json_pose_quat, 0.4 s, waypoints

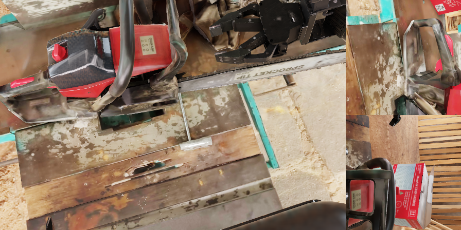R 434 -106 270, 12 96 -26, 99 -13 -2, 45. L 253 336 109, 78 -20 -59, -25 -97 0, 107. Camera 183 50 758, 28 -8 -96, -27 -96 0
{"right": {"position": [0.434, -0.106, 0.270], "rotation": [0.407, -0.601, -0.520, -0.451], "gripper": 0.045}, "left": {"position": [0.253, 0.336, 0.109], "rotation": [0.058, 0.885, -0.113, 0.447], "gripper": 0.107}}

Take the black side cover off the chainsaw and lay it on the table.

{"right": {"position": [0.443, -0.036, 0.254], "rotation": [0.420, -0.592, -0.528, -0.441]}}
